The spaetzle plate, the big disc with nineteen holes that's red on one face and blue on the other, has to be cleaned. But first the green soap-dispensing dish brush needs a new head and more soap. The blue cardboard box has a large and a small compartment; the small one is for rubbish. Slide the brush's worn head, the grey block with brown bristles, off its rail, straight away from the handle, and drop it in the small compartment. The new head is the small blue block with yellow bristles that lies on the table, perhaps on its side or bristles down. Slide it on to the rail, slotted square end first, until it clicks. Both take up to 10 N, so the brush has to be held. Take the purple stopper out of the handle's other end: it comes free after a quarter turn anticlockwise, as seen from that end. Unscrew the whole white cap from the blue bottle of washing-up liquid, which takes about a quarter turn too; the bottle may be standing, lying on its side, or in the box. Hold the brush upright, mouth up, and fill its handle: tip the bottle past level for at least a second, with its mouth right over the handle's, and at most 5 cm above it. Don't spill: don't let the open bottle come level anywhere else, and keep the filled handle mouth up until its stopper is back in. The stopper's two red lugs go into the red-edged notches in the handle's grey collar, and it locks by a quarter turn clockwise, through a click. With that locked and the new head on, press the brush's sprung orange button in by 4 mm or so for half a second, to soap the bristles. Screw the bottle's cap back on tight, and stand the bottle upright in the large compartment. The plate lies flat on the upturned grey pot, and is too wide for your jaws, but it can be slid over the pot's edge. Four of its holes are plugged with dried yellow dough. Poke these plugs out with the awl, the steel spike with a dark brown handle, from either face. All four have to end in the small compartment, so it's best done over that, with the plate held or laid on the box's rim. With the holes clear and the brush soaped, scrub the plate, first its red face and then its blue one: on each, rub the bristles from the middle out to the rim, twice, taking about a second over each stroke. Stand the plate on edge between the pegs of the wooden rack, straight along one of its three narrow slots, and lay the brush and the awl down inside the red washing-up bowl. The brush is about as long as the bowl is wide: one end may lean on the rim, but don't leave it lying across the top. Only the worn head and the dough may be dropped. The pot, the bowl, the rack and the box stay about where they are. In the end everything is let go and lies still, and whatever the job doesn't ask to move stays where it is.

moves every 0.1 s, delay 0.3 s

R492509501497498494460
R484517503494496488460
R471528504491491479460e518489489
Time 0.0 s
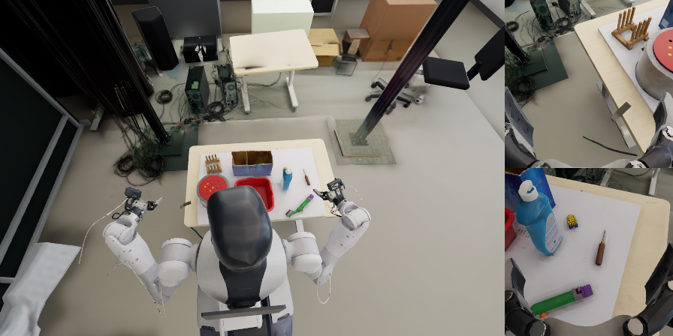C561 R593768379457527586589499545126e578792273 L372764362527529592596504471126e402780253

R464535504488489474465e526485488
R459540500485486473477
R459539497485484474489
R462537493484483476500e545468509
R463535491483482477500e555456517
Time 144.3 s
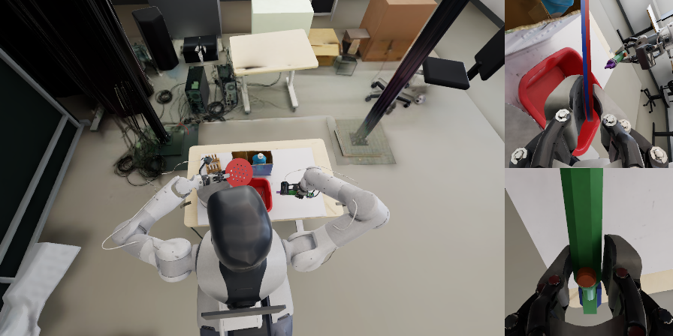C561 R561793374482598511513492599028e600684311 L470768388589526538543423453006e367744301

R443467522505522519490
R442468520504522519490
R441469518502521519490e499507514
R441469517502521519490e498509518
R440467515502521519490
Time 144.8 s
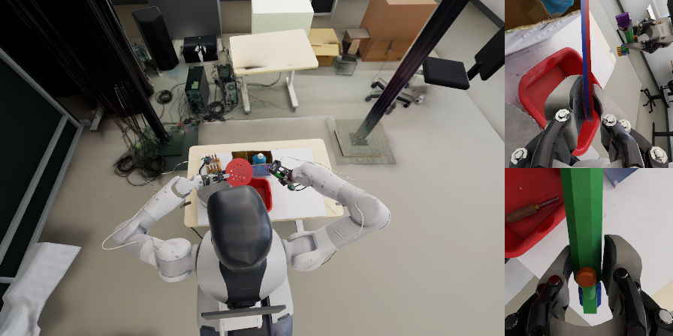C561 R535774388461585535560494580028e599682309 L470768388589526538543423453006e367744301

R440467514501520519490
R440466512501520518490
R441466512500520517490e479509533
R448472509500515514490e479511532
R456480507500512512490
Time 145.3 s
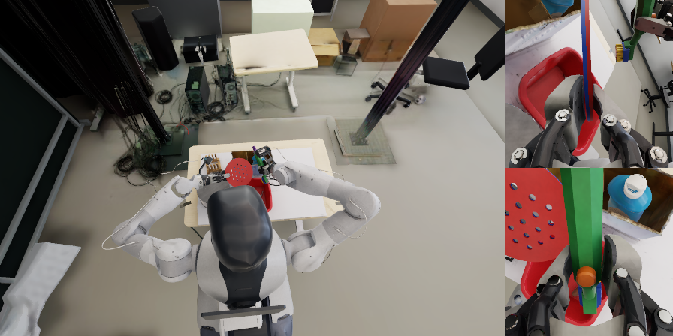C561 R507757398454568556586518548028e595683319 L470768388589526538543423453006e367744301

R469497506500506506490
R478509504
R490509503
R496503501
R499498501
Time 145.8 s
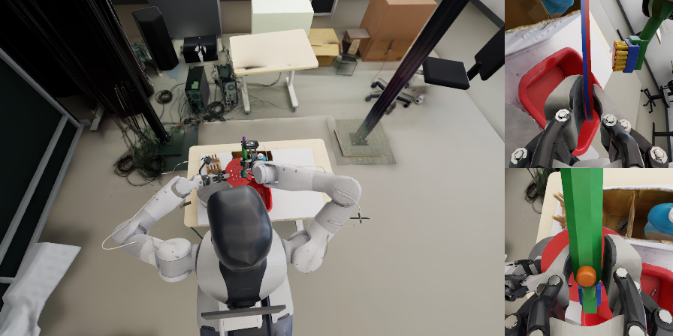C561 R486749402455560567589535529028e585686331 L470768388589526538543423453006e367744301

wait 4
R494504504502499501490
R490508508503498502490
R491513507
R495513507
R498508504
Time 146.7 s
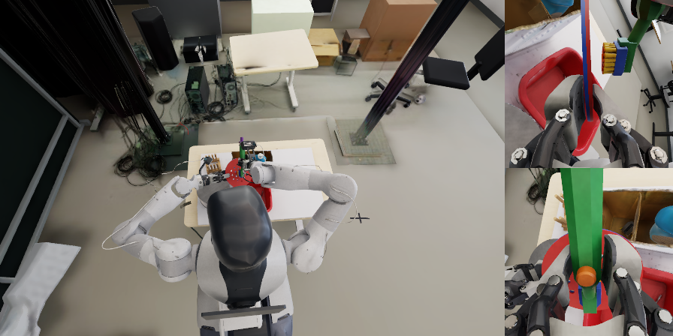C561 R483751404454558567588536530028e582687334 L470768388589526538543423453006e367744301

R500504502
R504501507 L502498498
R507500512 L502498498
R510498517 L502499498
R511497518 L502499498
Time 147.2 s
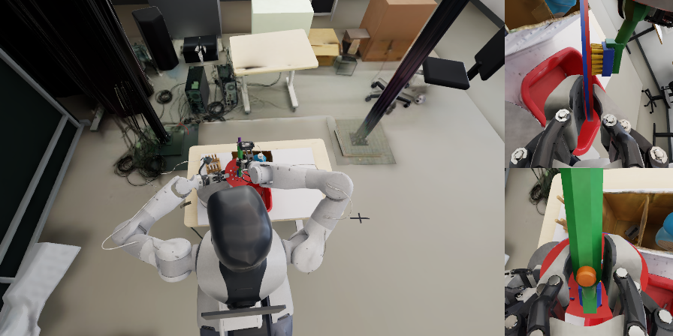C561 R481754406452557567588536532028e580689337 L469768388588527539544423453006e367744301

R510496518502501500490 L501499499
R510496517e505506501
R510497516e505506501
R509497516501502500490
R508497516
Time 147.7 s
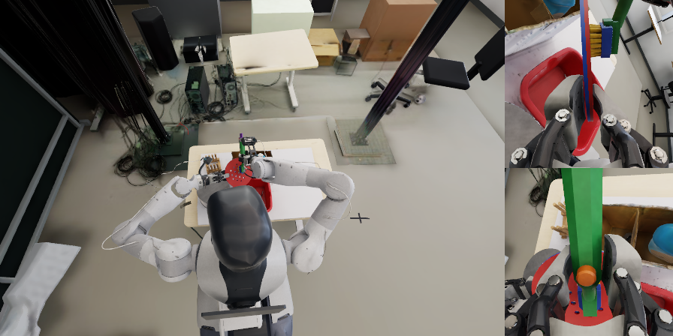C561 R484752412452557567588536532028e581689337 L469768388588526539544423453006e367744301

R509498516
R509498515501501500490
R509498515
R506501509
R504502505
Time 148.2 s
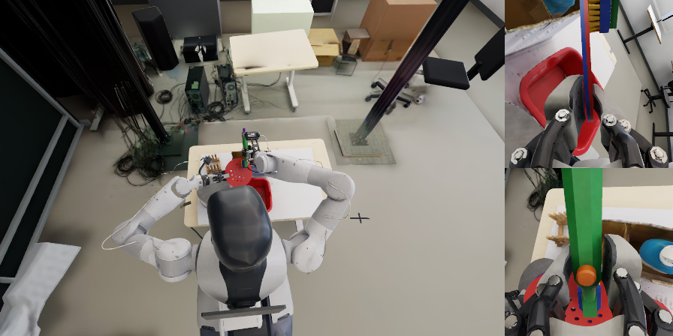C561 R488750419453555569588536532028e582691337 L469768388588526539543423453006e367744301

R505499498
R507494495
R498498484
R488504474
R481509466e502508504
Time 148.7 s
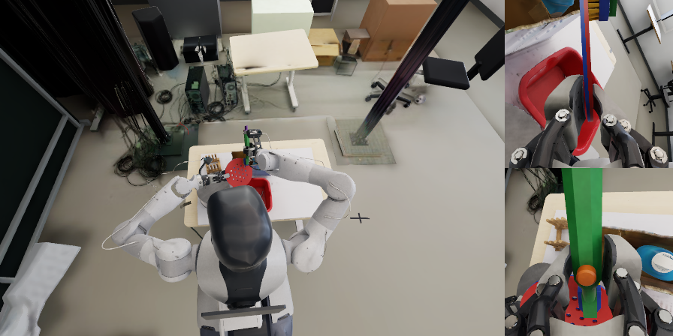C561 R490749421453555569588536531028e583691337 L470768387589526538543423453006e367744301

R481509466e501510506
R487507477
R490506483500499501490
R490506485
R490510490
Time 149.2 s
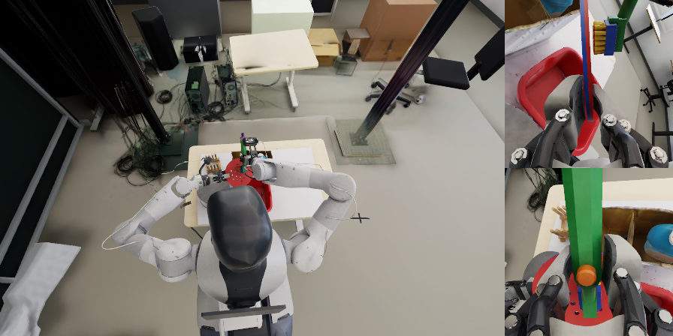C561 R485751410454555570588535531028e584692337 L470768387589526538543423453006e367744301

R492510498
R497506502
R499503501
R505503505 L502499499
R510504508 L502499499
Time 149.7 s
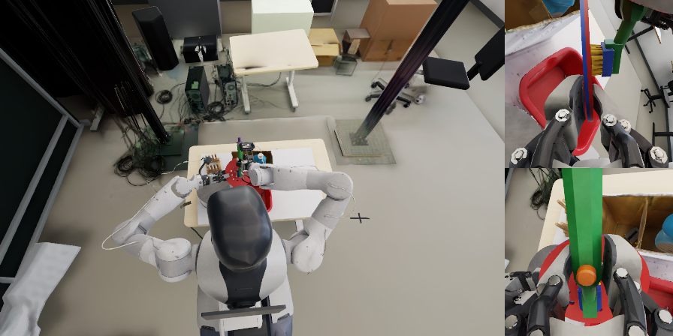C561 R481754406453554570588536531028e583694339 L469768388588527539544423453006e367744301

R516505511501501499490 L502499498
R517504511 L502499498
R516504511 L502499498
R516504511 L502498498
R516503512501501500490 L502499498
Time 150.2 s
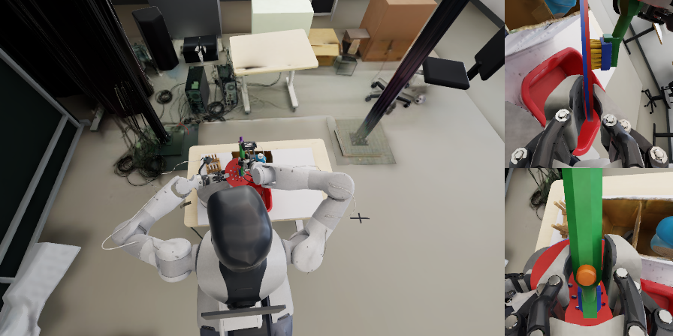C561 R484755408453554570588536532028e584695338 L469768388588527539544423453006e367744301

R516503511 L502499498
R516504511 L502499498
R516504511501501500490 L502499498
R516504511 L502498498
R515504510 L502499499
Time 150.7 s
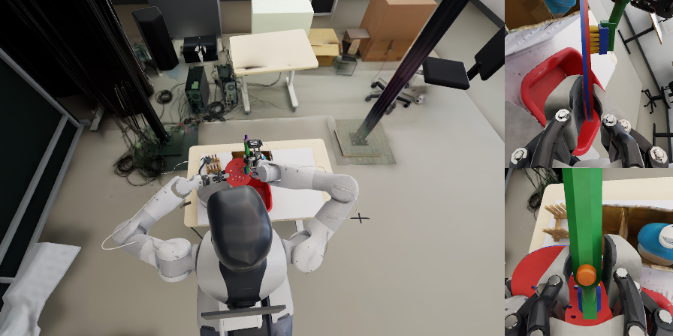C561 R490756412453553570588536532028e588696336 L469768388588527539544423453006e367744301

R510503507 L501499499
R506501504
R506497500
R510493499
R514487497498500499490
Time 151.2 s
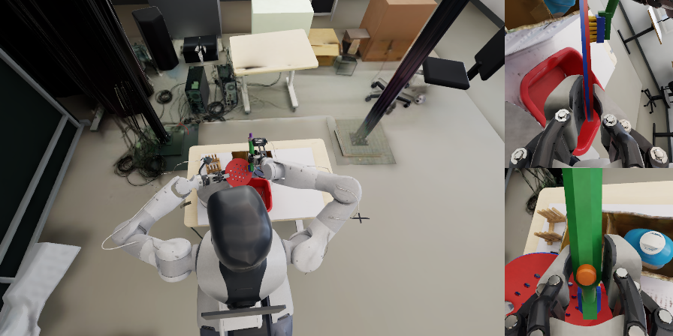C561 R496757416453552571588536532028e591697334 L469768388588527539544423453007e367744301

R517484496496499498490
R515483498497499498490e513499487
R513485500498499499490e510501490
R507491501
R503495502
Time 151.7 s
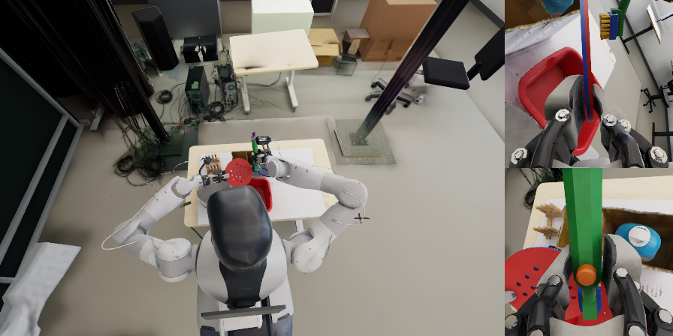C561 R501754414453556568588536531028e595695330 L470768387589526538543423453006e367744301

hold
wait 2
R512498504502502500490
R522497507505503501490
R526497507505503502490
R524498505504503502490
